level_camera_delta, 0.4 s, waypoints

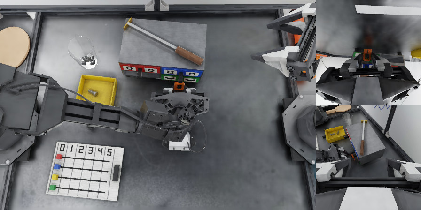R 220 423 267, -68 62 40, 50 -1 87, 76. L 59 649 244, 8 70 71, -100 8 3, 29. Camera 688, -1 96 29, 100 1 0

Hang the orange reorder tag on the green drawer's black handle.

R500500500500500500499 L501504509497501501471
